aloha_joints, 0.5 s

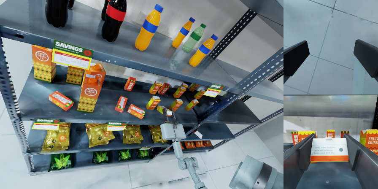R joints 102 -69 -61 -90 14 -27 18, 534 -701 83, 92 -33 20, -34 -94 -1, 48. L joints -88 -89 102 -101 14 47 -17, 317 418 -360, 24 3 -97, 0 -100 -3, 88. Base. Head -42 52. Camera 333 -26 614, 42 -66 -62, -52 -74 43
[-1.538, -1.550, 1.774, -1.764, 0.252, 0.815, -0.300, 1.00, 1.777, -1.200, -1.060, -1.578, 0.253, -0.473, 0.310, 0.55, 0.000, 0.000, 0.000, -0.738, 0.907]

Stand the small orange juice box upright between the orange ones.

[-1.538, -1.550, 1.774, -1.764, 0.252, 0.815, -0.300, 0.99, 1.671, -0.803, -0.968, -1.911, 0.525, 0.446, 0.432, 0.49, 0.000, 0.000, 0.000, -0.738, 0.907]
